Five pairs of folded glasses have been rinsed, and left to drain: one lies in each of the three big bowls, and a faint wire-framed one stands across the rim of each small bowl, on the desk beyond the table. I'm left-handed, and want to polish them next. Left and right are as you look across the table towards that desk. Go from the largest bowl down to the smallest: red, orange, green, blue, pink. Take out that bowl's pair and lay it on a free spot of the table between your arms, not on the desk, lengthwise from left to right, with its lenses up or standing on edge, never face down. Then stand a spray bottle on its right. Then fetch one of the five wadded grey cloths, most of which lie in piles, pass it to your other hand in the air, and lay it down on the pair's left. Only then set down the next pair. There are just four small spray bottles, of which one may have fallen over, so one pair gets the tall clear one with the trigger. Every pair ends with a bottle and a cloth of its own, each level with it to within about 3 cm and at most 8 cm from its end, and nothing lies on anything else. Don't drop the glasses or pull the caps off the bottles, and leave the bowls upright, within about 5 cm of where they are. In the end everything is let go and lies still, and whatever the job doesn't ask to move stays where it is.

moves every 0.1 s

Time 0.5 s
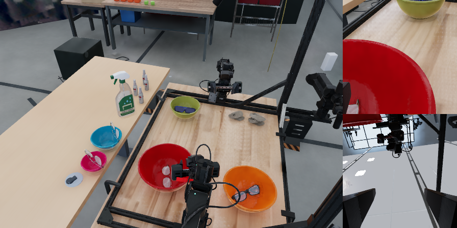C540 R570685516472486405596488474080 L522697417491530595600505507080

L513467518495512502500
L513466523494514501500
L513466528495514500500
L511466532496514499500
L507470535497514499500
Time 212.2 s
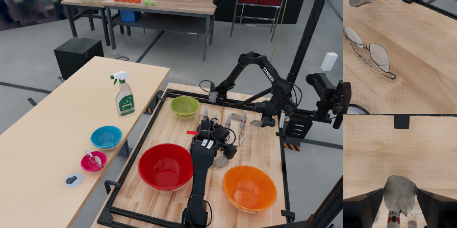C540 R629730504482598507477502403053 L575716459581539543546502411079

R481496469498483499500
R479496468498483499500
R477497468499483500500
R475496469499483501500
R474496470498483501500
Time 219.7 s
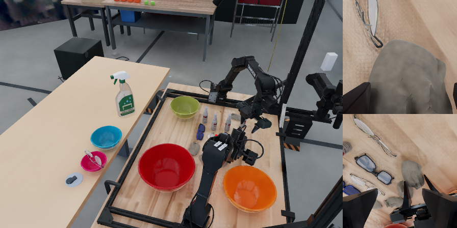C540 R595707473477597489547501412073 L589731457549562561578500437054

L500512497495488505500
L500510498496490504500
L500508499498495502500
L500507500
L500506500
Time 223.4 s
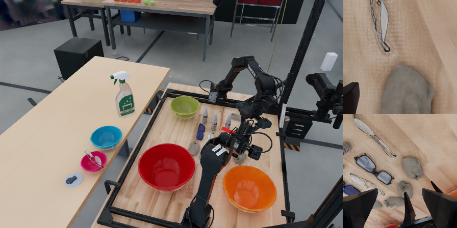C540 R595707472477597489547501412073 L589722455539567563584502446069

L500497500
hold
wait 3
L497500502
L489499508500497500500
L477498517499494500500
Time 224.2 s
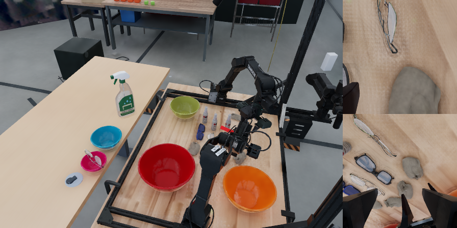C540 R595707472477597489547501412073 L586721458537567564586502448069

L464496526499491501500
L451494532499488501500
L439494535498485501500
L428492536498483501500
L416491535498481501500
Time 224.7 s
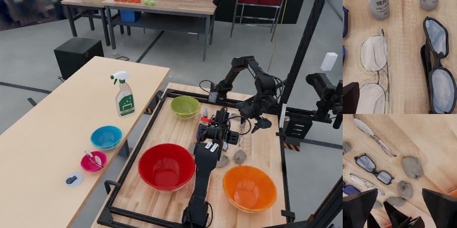C540 R595707472477597489547501412073 L558718475520569569596502471069

L405490530498479501500
L395489523498478500500
L389488514497477500500
L385487504497477500500
L382486493498476500500
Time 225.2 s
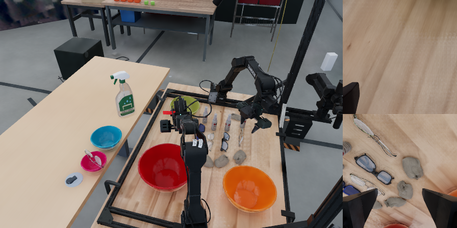C540 R595707472477597489547501412073 L504712483492573568599502510069

L383487481498476500500
L386486471498476499500
L391486460497477499500
L399486452498478499500
L408487445498479499500
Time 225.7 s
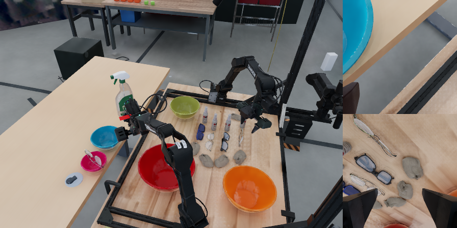C540 R595707472477597489547501412073 L449705466467575557587502549069

L419488443499480498500
L430489442499482498500
L443490445499484499500
L455492451499487499500
L465492458499489499500
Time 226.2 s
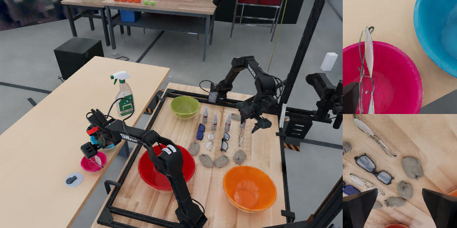C540 R595707472477597489547501412073 L418700439454577544570501571069

L476495468499492499500
L487497482500495500500
L495499494
hold
hold
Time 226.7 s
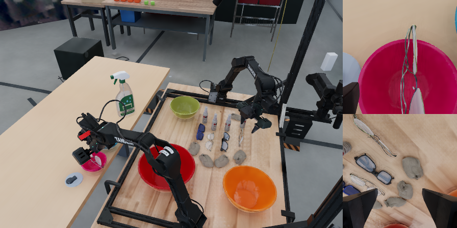C540 R595707472477597489547501412073 L413699433452577541566501575069

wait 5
R498499498
R492500495499500499500
R482501491497501498500
R471503487495502498500
R461502483492502498500
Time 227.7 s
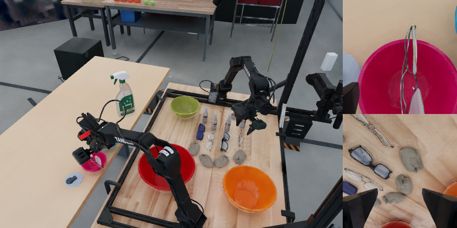C540 R587707468479597484545495411073 L413699433452577541566501575069

R451501482490502498500
R442499483489502498500
R432497485488503500500
R423495489486503502500
R415493495485503505500
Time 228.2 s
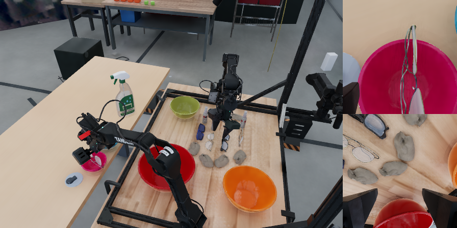C540 R554706461478591465541476412073 L413699433452577541566501575069

R408490503484503507500
R404488513485504510500
R402484523485504513500
R402481534486504517500
R404479545488505520500
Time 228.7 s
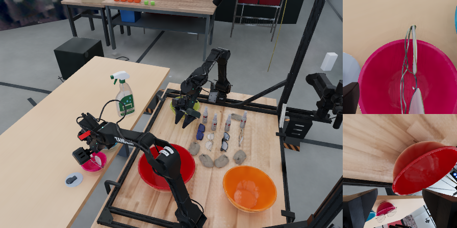C540 R506699472458572445542463418073 L413699433452577541566501575069

R410477556491506522500
R418475564494507523500
R426474571496508524500
R436474576499508524500
R447475577501508523500
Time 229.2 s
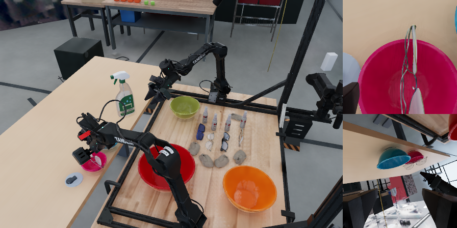C540 R468687506427544448545474415073 L413699433452577541566501575069

R458476575503509522500
R468478570505508521500
R477481564506508518500
R484483556506507515500
R490487545505506512500
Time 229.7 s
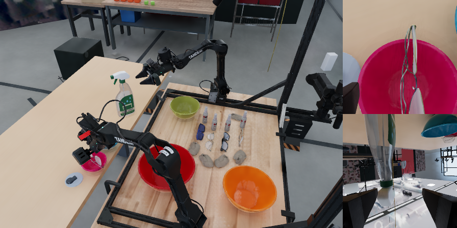C540 R455677538411522461539495408073 L413699433452577541566501575069

R494491532504504508500
R497495518502502505500
R499498507
hold
hold
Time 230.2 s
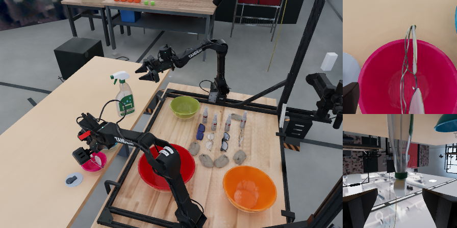C540 R453675545408517464537500407073 L413699433452577541566501575069

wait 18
L500506500500501500494
L499512501500501500494
L499515502500500500488
L498515502500500500488
L499511501500500500488
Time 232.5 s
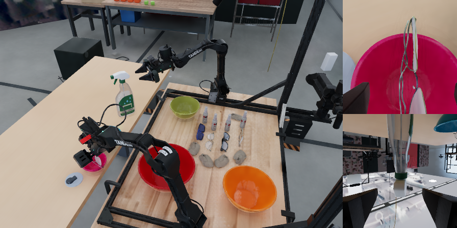C540 R453675545408518464537500407073 L413705434452577542566501575053

L499511502500501500493
L497512503
L496515504
L497513504
L497510503
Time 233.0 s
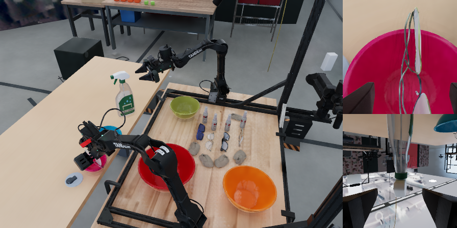C540 R453675545408518464537500407073 L411711435452577542567501575049

L497509504
L496508504
L498505503
L498503502
L499502502
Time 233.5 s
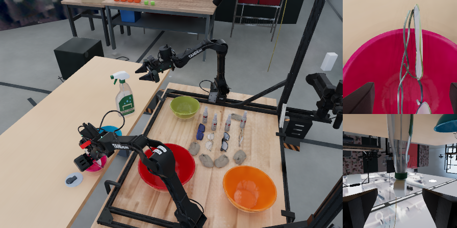C540 R453675545408518464537500407073 L410714436453577542567501574049

L499501501500500500494
L500501500500500500494
L500500500500500500488
L500500500500500500488
L500500500500500500488
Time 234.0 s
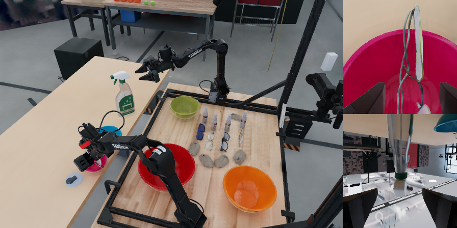C540 R453675545408518464537500407073 L410714436453577542567501574033

L500500500500500500488
L500500500500500500488
L500500500500500500488
L500500500500500500488
L500500500500500500490
